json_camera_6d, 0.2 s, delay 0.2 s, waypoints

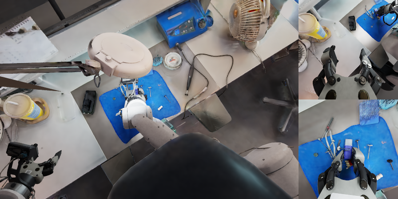R -62 -28 961, -8 -38 92, 99 -13 3, 22. L -351 180 721, 15 -54 83, 98 19 -5, 71. Camera 935, 0 -28 -96
{"right": {"position": [-0.062, -0.028, 0.961], "rotation": [-0.111, -0.917, -0.383, 0.990, -0.134, 0.034], "gripper": 0.022}, "left": {"position": [-0.351, 0.180, 0.721], "rotation": [0.125, -0.819, -0.560, 0.981, 0.186, -0.053], "gripper": 0.071}}

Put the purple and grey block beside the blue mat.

{"right": {"position": [-0.062, -0.015, 0.928], "rotation": [-0.204, -0.897, -0.392, 0.964, -0.253, 0.077], "gripper": 0.000}, "left": {"position": [-0.352, 0.180, 0.721], "rotation": [0.124, -0.819, -0.560, 0.981, 0.185, -0.053], "gripper": 0.072}}
